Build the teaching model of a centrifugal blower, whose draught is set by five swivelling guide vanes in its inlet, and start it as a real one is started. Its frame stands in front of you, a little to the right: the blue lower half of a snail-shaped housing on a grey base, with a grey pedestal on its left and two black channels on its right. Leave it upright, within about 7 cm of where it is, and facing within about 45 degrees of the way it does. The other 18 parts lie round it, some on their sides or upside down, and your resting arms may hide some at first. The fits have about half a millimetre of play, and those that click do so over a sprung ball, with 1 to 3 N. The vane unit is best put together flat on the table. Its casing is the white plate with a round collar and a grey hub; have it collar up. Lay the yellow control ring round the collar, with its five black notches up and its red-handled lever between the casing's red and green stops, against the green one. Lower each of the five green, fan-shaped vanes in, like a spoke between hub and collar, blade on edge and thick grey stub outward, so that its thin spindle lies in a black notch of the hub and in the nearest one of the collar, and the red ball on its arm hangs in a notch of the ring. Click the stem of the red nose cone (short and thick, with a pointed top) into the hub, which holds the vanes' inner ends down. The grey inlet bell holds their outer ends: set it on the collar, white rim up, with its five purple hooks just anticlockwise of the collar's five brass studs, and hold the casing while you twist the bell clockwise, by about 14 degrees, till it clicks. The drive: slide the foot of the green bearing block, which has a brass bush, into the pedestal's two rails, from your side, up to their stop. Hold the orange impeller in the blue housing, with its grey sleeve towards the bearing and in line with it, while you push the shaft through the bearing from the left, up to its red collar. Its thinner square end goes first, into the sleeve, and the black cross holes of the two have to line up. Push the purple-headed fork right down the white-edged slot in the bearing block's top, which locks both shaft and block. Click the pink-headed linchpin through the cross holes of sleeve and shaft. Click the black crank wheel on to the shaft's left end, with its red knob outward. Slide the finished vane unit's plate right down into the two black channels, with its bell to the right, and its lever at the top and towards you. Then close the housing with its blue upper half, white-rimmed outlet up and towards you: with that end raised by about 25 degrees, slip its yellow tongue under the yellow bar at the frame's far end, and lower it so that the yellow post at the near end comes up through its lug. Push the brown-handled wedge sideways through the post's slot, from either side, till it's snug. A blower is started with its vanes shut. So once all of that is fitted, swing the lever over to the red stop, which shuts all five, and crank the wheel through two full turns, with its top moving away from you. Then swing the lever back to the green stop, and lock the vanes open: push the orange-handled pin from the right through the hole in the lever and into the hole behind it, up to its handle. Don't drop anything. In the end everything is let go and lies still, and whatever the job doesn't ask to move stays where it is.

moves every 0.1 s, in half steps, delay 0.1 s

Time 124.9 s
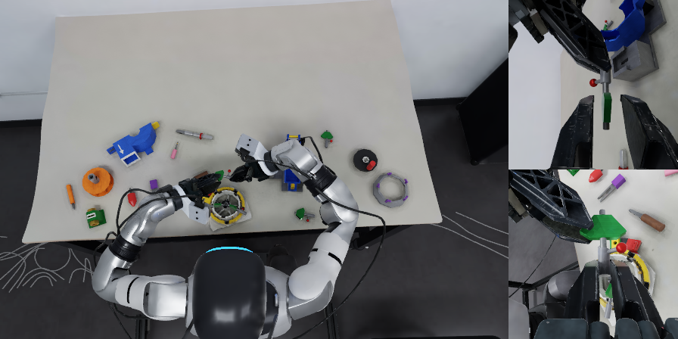C570 R484723325420559486519547586008e546697298 L476722325578535552493588452020e416718264

L502498499502500499480
L500500500500500500492
hold
hold
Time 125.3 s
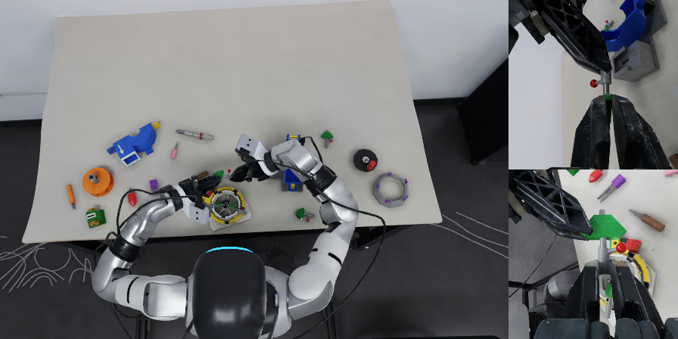C570 R484723325420559486519547586008e546697298 L477722325578534552493588453005e416718264

hold
R500500500500500500514
R500500500500500500513
R500500500500500500510
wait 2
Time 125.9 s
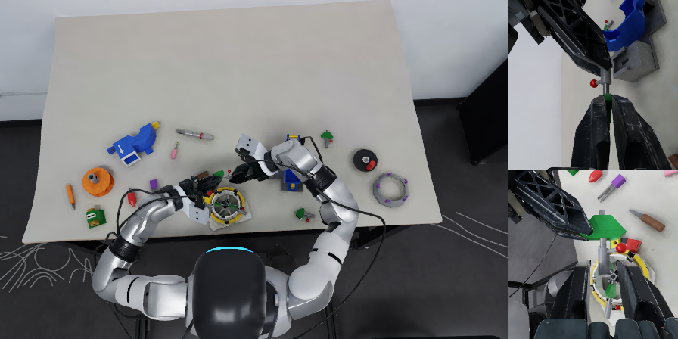C570 R484723325420559486519547586020e546696298 L476722325578535552492588453005e416718264

hold
R510492500
R520486503
R532478504
R541476505
R559486499504506499500
